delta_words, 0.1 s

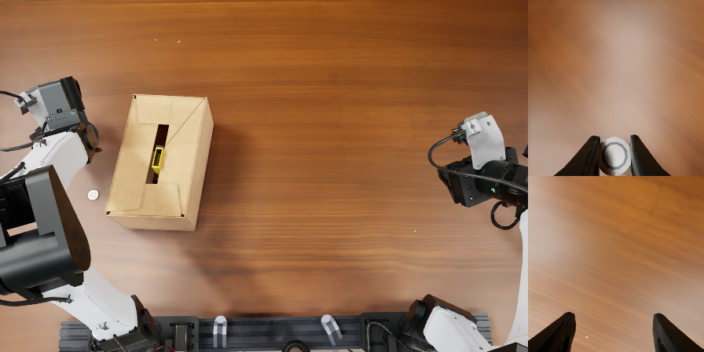R 334 730 244, -19 87 46, 93 1 37, 49. L -427 840 355, -62 71 33, 65 23 72, 21. Camera 908, 0 95 30, 100 0 0

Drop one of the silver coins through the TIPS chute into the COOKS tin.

R right 0 tipaway 0 open 1 L right 27 up 66 tipnear 13 cw 18 tipleft 8 close 12
